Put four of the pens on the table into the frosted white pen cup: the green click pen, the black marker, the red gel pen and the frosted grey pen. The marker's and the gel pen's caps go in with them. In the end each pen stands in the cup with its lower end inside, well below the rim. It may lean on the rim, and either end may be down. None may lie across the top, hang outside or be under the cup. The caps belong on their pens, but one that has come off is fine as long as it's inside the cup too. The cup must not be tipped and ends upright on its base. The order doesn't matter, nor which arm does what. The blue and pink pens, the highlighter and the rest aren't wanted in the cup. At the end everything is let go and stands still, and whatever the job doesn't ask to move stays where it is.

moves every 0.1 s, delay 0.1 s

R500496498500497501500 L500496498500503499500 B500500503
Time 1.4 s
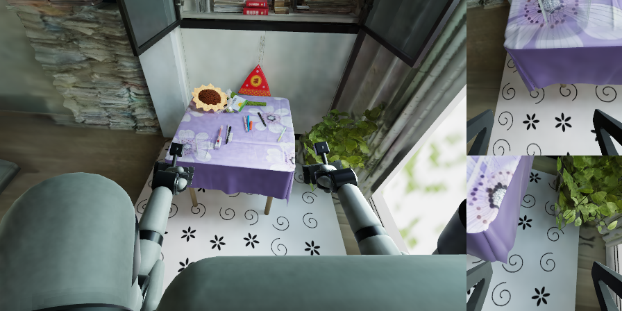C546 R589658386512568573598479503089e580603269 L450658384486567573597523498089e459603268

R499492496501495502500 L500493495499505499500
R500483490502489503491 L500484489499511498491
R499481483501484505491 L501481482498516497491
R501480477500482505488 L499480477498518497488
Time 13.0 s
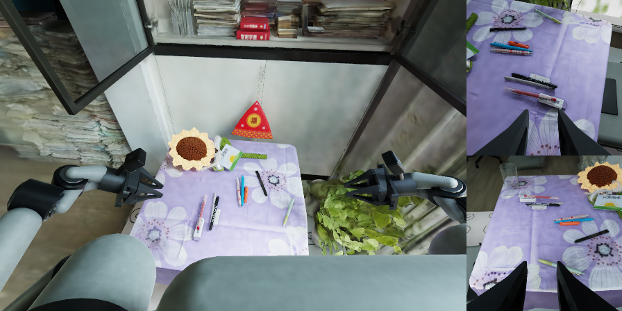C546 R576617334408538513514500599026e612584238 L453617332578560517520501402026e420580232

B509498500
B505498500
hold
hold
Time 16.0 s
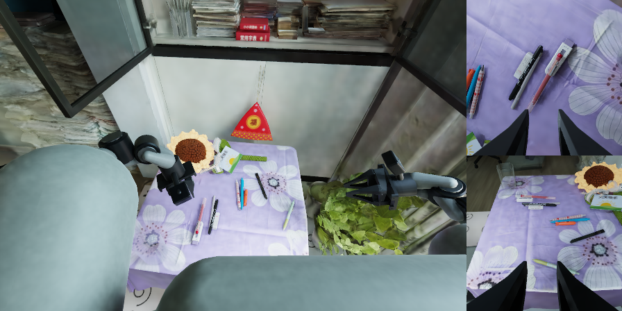C546 R577620332409538514515500599026e611587235 L469636336525595484410517459026e419571269

L510512508508517507500
L509516505507517508500e510501514
L507515505507517508500e509499513
L506511509508516506500
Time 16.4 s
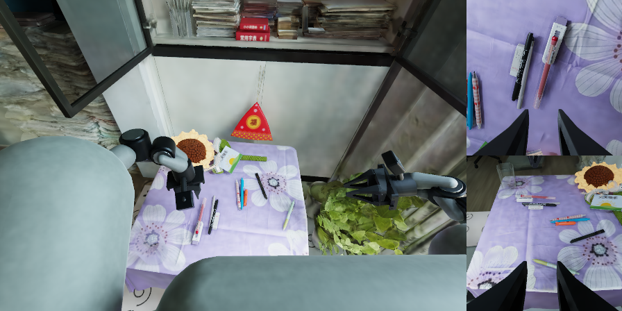C546 R577620332409538514515500599026e611587235 L471643339509599491401508486026e424574274

L505505509506509503500
L505507504503505501500
L502508503503504501500e503501503
L503509502502504501500e503501503
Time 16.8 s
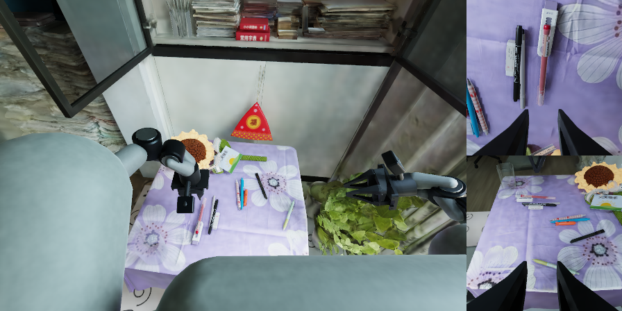C546 R577620332409538514515500599026e611587235 L472646341503600498400503499026e427576277

L503509500501503501500
L502506503502503501500
L504506502502503501500
L503508501501503501500
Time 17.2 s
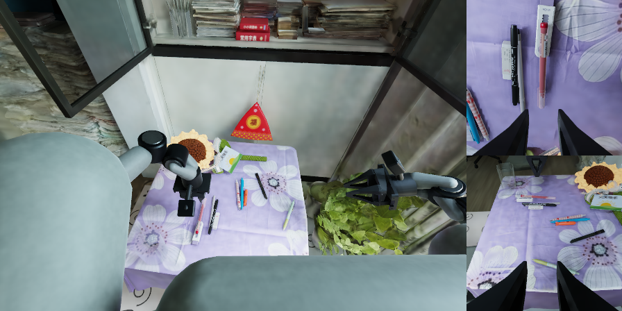C546 R577620332409538514515500599026e611587235 L472648341500600499400500504026e428577277

L503506501
L503503501
L502501501
hold
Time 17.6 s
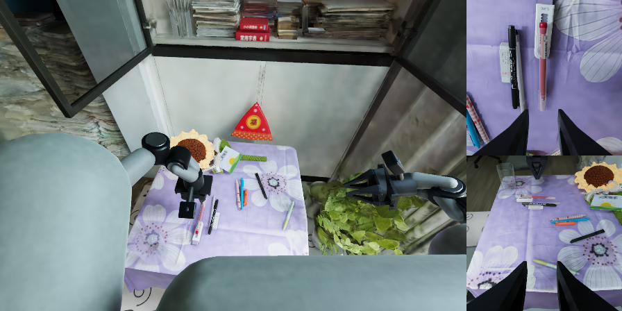C546 R577620332409538514515500599026e611587235 L473651341499600500400499506026e429578277

hold
hold
hold
L501510498
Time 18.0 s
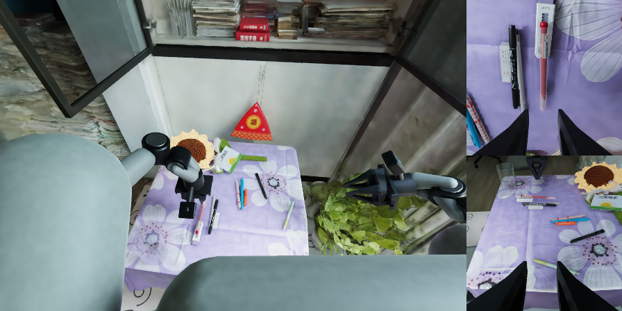C546 R577620332409538514515500599026e611587235 L473651342499600500400499506026e429578277

L500521495
L500531491
L501532491
L502527493
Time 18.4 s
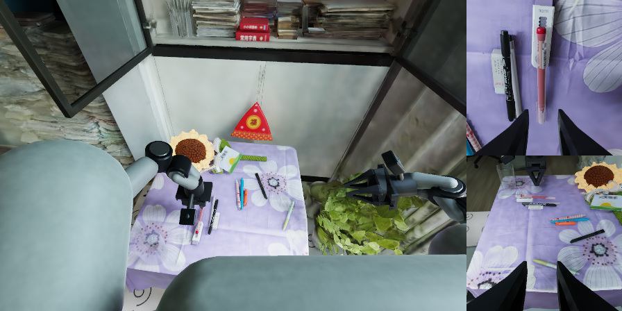C546 R577620332409538514515500599026e611587235 L472657341499600501400499506026e432583276

L503519495
L502515497e503503500
L501513499e502500502
L500512500
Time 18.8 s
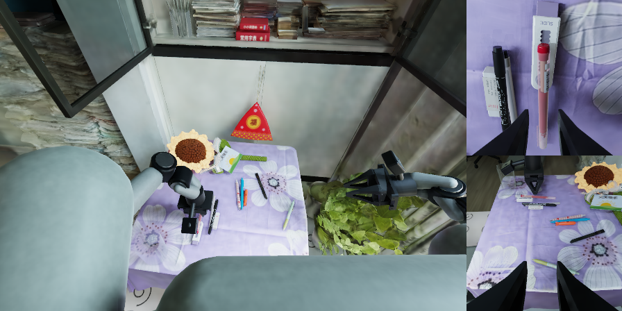C546 R577620332409538514515500599026e611587235 L473666339500600500400500506026e435588274

L500508503
L502507502
L502506502
L500507501
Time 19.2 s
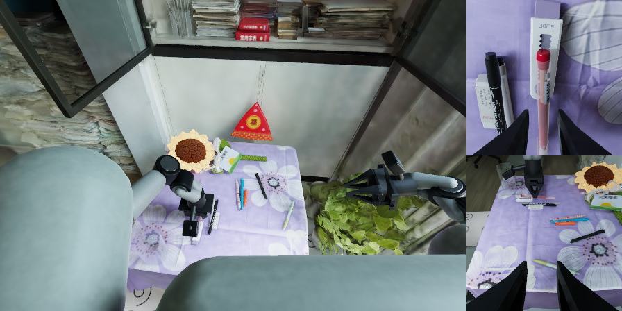C546 R577620332409538514515500599026e611587235 L473670338499600500400499507026e436589274

L501508500
L501505500
L501502500e498496502
Le497495503
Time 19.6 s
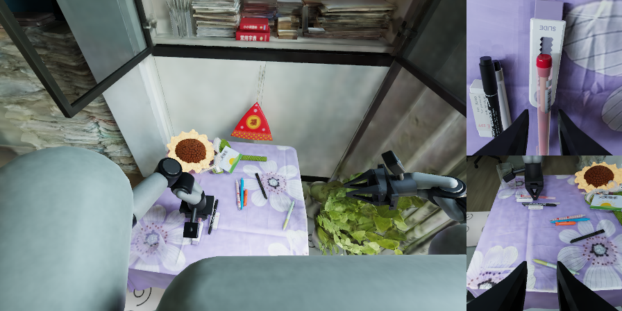C546 R577620332409538514515500599026e611587235 L473673338500600500400500506026e437590274

L499499502
L498498504
L499499503
hold
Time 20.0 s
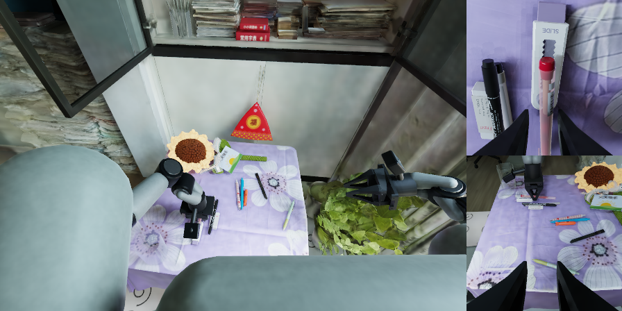C546 R577620332409538514515500599026e611587235 L473673338500600500400500507026e437589275

hold
hold
hold
hold
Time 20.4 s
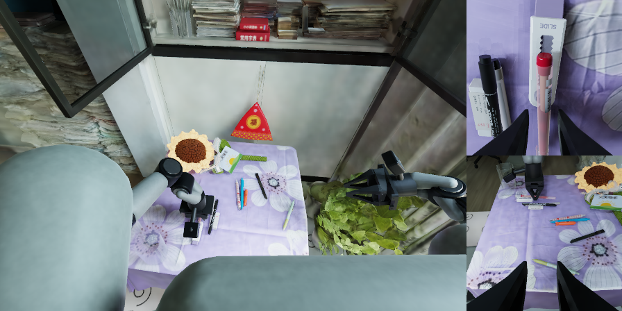C546 R577620332409538514515500599026e611587235 L473673339499600500400499506026e437589275

hold
L500500500500500499495
L500501500500500499495
L499501500500500500488
L499501500500500501489
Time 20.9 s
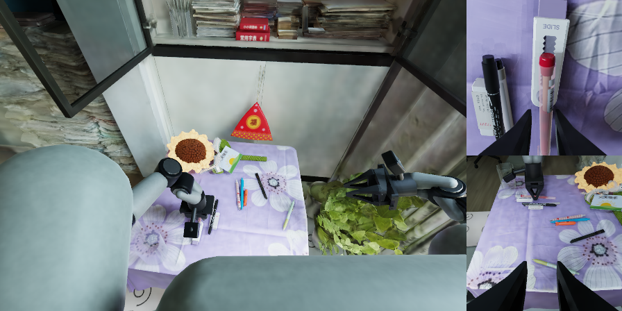C546 R577620332409538514515500599026e611587235 L473673338501600500400501506021e437589275

L499501500500501501494
hold
hold
hold
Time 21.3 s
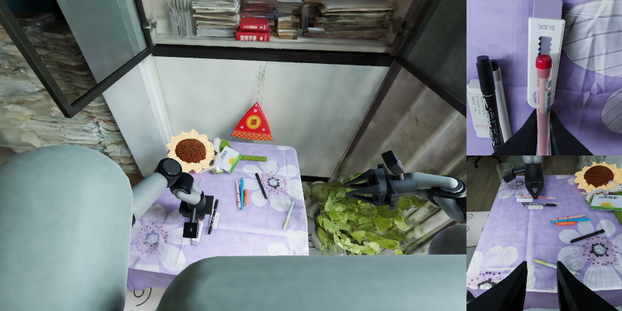C546 R577620332409538514515500599026e611587235 L472673338500600500400500506009e437589275

L501500500500500500495
L501500500500500500495
L501500500500500499495
L501500500500500499495
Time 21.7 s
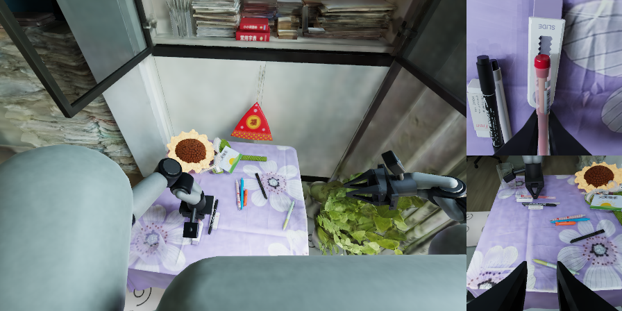C546 R577620332409538514515500599026e611587235 L472673339500600500400500506008e437589275

L500500500500500500495
L501500500500500500504
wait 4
L500495500
L500490500
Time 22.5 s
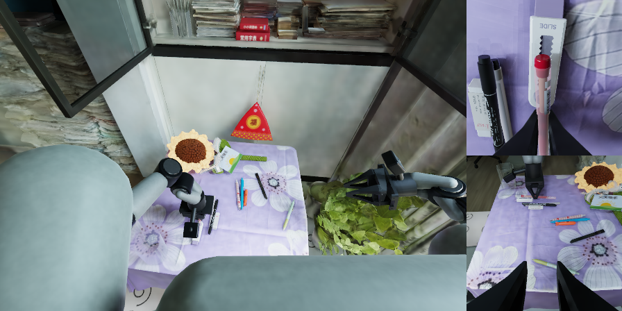C546 R577620332409538514515500599026e611587235 L473673339500600500400500506008e437589275

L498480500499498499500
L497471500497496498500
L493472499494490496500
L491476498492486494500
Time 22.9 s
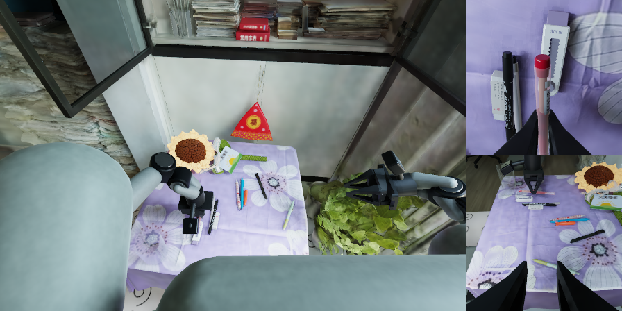C546 R577620332409538514515500599026e611587235 L474667337504600496400504503008e434585275

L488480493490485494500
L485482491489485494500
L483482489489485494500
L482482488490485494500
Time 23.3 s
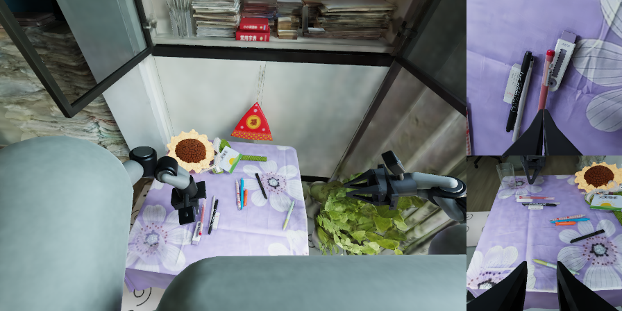C546 R577620332409538514515500599026e611587235 L472656335519597484403516480001e427578275

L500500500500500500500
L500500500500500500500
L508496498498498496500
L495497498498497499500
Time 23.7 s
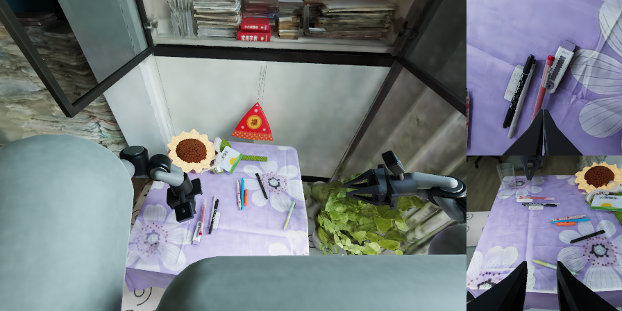C546 R577620332409538514515500599026e611587235 L471653333525595481406519473001e425575275

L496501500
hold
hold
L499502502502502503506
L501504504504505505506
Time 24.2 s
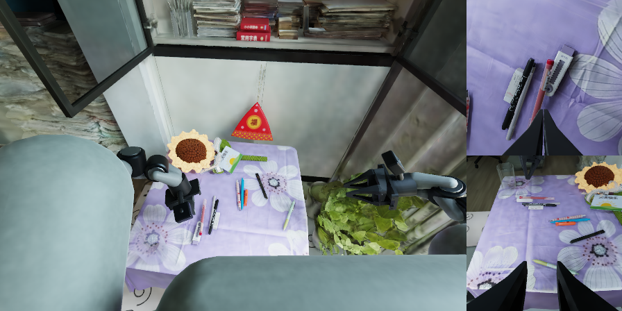C546 R577620332409538514515500599026e611587235 L471653333526595480406520471000e424574274

L504507507508508508509
L509509509510511509508
L510512509510512509512
L509515507510512510509
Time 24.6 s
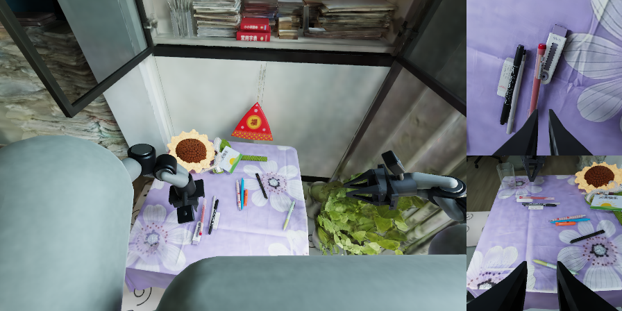C546 R577620332409538514515500599026e611587235 L470655336513598488402511482009e426576275

L510520505508510507510
L509523503505508504506
L509523500503506502500
L504519500501502501500
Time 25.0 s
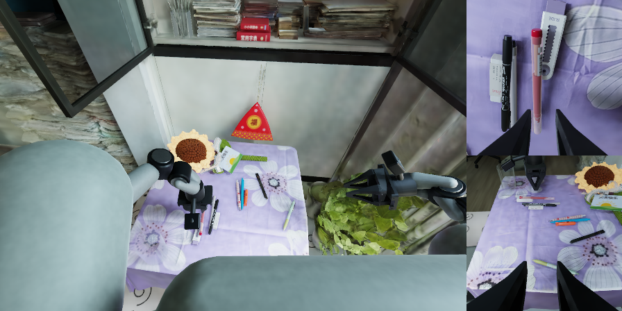C546 R577620332409538514515500599026e611587235 L473663339499600500400499497022e431583275

L503515499
L501512499
L502510498
L502509498
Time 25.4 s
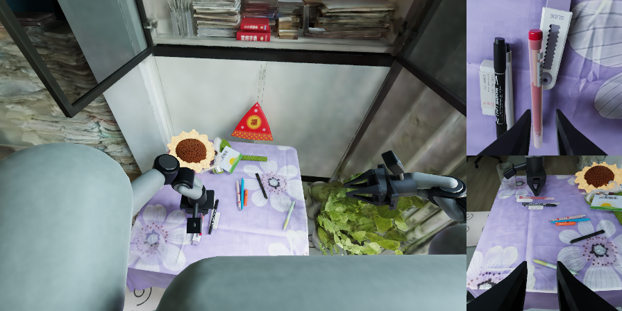C546 R577620332409538514515500599026e611587235 L473668340498600501400498498022e434586275

L501509498
L501509498
L502509498
L502507498
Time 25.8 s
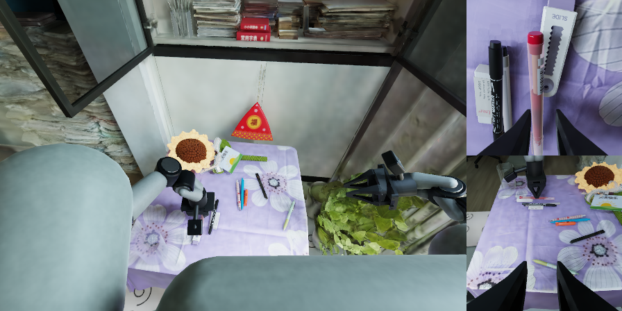C546 R577620332409538514515500599026e611587235 L473671340498600501400498498022e436587275

L501504498
L500501498
L500501498
L501501498
L501501498
hold
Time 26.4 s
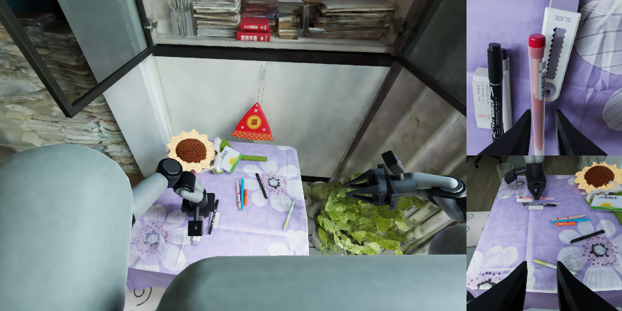C546 R577620332409538514515500599026e611587235 L473672340498600501400498498022e436588275

hold
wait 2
L500502500
L500504500
L500504500500500501494
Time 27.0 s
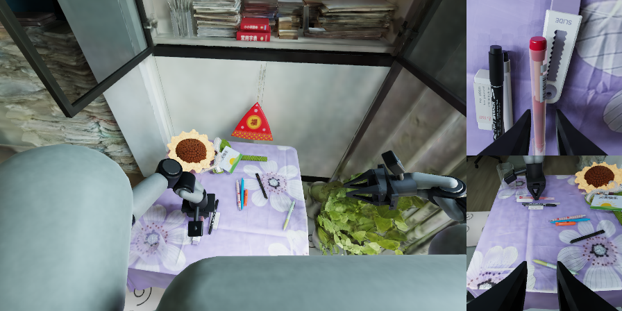C546 R577620332409538514515500599026e611587235 L474673340499600500400499498022e436588275

L501502500500500500494
L500501500500501500490
L500501500500500500494
hold
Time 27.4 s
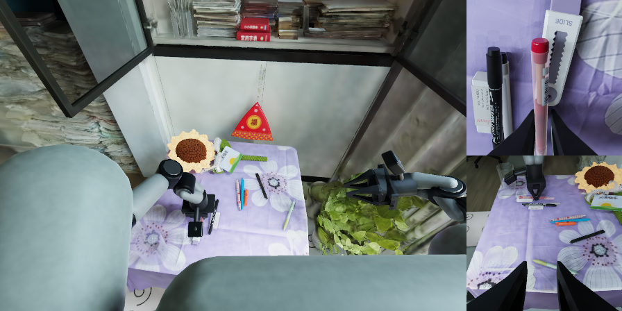C546 R577620332409538514515500599026e611587235 L474673339499600500400499499011e437589275

hold
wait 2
L500500500500500500495
L500500500500500500495
L500500500500500500495
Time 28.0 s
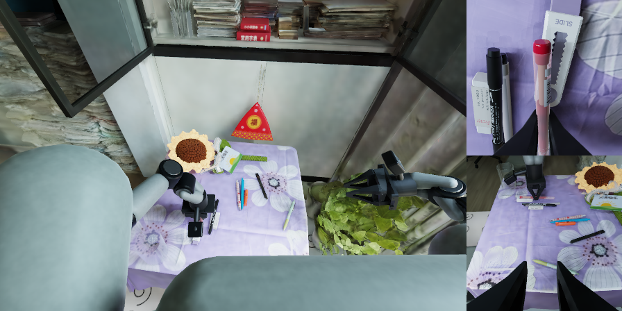C546 R577620332409538514515500599026e611587235 L474674339499600500400499499008e437589275

L500500500500500500495
L500500500500500500495
L500500500500500500504
hold
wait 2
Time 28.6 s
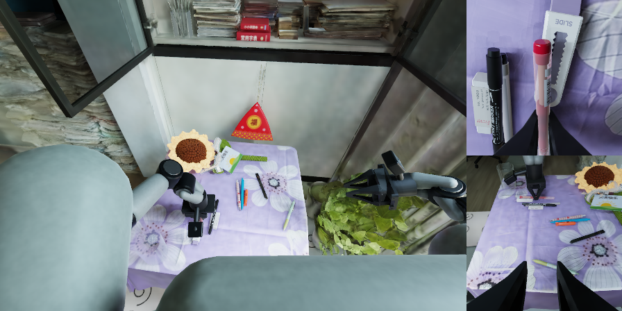C546 R577620332409538514515500599026e611587235 L474674339499600500400499499008e437589275

L500496500
L500491500
L498480500499498500500
L498471501498496498500
L494471501496492496500
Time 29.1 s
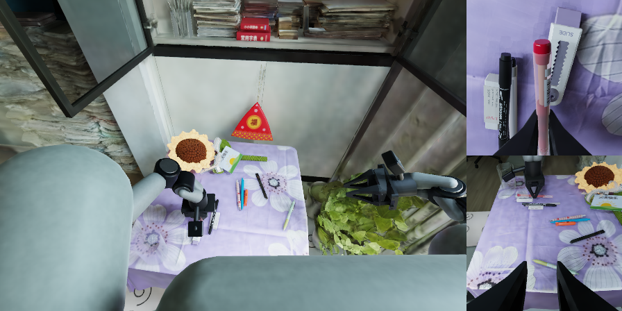C546 R577620332409538514515500599026e611587235 L475669337502600497400501496008e435587274

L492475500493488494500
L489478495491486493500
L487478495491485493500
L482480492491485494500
